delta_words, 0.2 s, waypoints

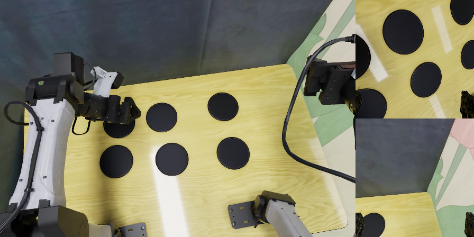R 296 385 250, 7 48 87, 99 -12 -2, 93. L -148 626 240, 49 85 18, 87 -45 -22, 92. Camera 824, 0 94 34, 100 0 0

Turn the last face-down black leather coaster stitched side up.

R right 0 open 1 L up 10 tipaway 2 open 1
